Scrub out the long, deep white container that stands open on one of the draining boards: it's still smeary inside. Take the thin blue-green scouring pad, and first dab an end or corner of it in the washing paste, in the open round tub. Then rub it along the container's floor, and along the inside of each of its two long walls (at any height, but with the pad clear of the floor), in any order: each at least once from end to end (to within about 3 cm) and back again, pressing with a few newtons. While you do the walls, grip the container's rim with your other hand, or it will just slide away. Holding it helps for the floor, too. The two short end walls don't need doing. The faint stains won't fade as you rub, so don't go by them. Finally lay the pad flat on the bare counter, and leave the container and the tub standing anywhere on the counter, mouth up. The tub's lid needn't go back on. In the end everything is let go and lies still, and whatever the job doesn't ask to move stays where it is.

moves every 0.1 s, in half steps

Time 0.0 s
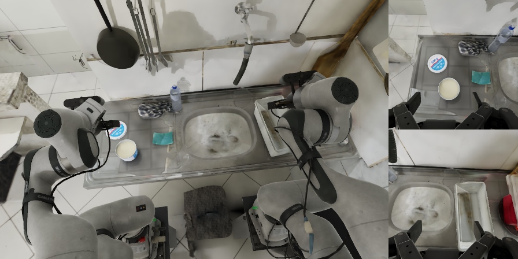C562 R584691377494588548599500514089e590643226 L405694355496588547599499511090e445643210

R516516507496500500461 L516524507496488500500
R531532516492498498461 L531548516492474498500
R536538518490498499464 L536554521490470499500
R549546527489498497474 L541566526489464497500
R557548533488498496483 L544572530488460496500
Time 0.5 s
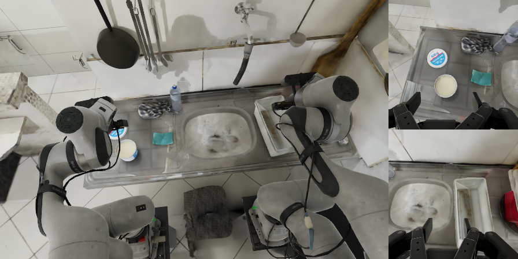C562 R587697378493590543599502514054e591640229 L411702357490590541597500525090e447640213

R555540533490498495492 L536564530488464496500
R558540535490496495500 L540568532488462496500
R560540538487496494500 L542570535489460493500
R557534536490496495500 L540562532490464492500
R560538538487496494500 L544566534490462492500
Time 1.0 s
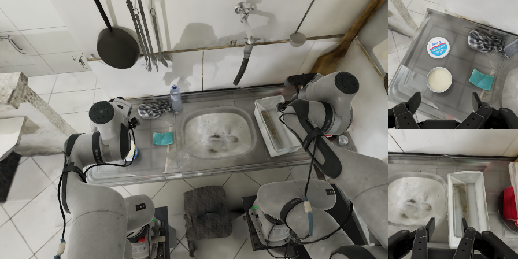C562 R595705381493593537599502515050e591632238 L419715360483593532589500546090e451633223

R563540539487496494500 L546568538489458490500
R558536535490498495500 L543558537490462492500
R560540538489498493500 L548562541489462490500
R563542539489496493500 L552566544490460487500
R557538536490496495500 L548558541490464487500
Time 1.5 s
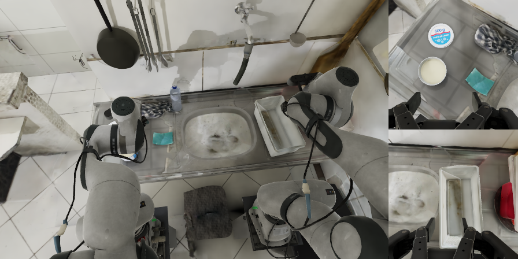C562 R602713385494595529599502515050e591625249 L426727363480595522576501565090e454626237

R559542537489496493500 L551564542490462487500
R560544538487496494500 L554570544491460485500
R555538537490496495500 L551562542492464486500
R556542539490496495500 L553568543493462485500
R555546542488494496500 L556572546492460484500
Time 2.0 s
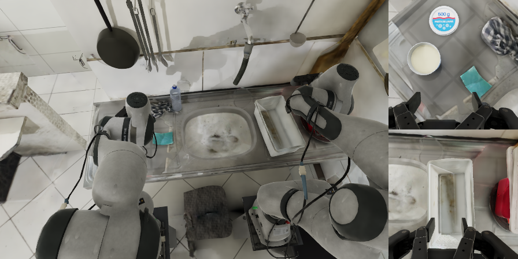C562 R611721388495597522599501516050e592620262 L433738367481597513560501580090e453620253

R546542538490494495500 L549564543493464485500
R547546539488496496500 L550570545495462484500
R548550541488496496500 L549576547495460484500
R542544540491496496500 L542568543495464487500
R542550540489496497500 L544574546495464484500
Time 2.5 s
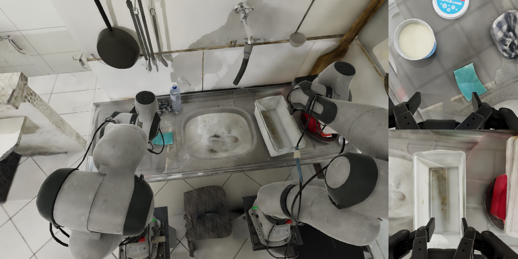C562 R618730392497599514599500517050e592617277 L440751372485599505540501592090e448617271

R541554541489496497500 L543578549497460483500
R534550538490496499500 L539570546497464483500
R532554537489498497500 L539578549496464481500
R529556536489498497500 L537578550498464480500
R526554536491498496500 L535578551499464482500
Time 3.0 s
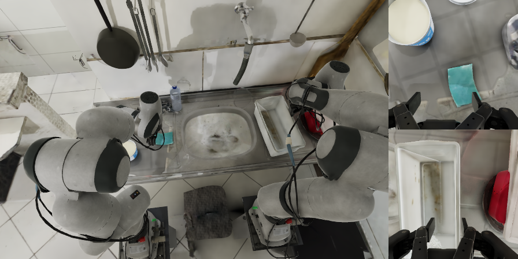C562 R623739394498600507598501517050e591616290 L443762376489599502521501598090e434618289

R521540532495498499500 L531560540499474482500
R519534528496498498500 L526554536498478485500
R515528526497498499500 L521546532500480488500
R514524524 L518540531502482492500
R513522522497498499500 L517534529501484495500
